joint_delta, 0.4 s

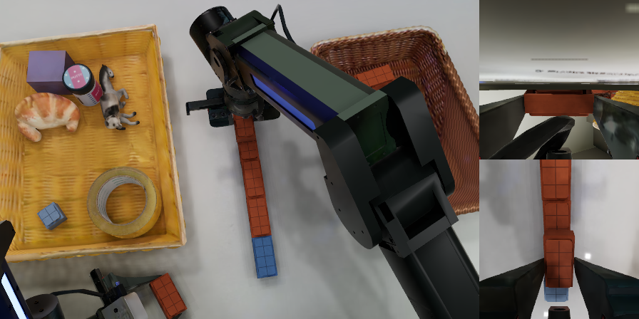R joints 16 160 123 -52 1 25, 469 -94 50, 0 0 -100, 11 99 0, 31. L joints -5 171 35 83 61 50, 225 94 18, 25 -88 -41, 96 27 0, 64. Camera 210 -22 802, 25 -6 -97, -24 -97 0

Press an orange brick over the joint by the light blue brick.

R497506508496500497469 L497478479501488483514
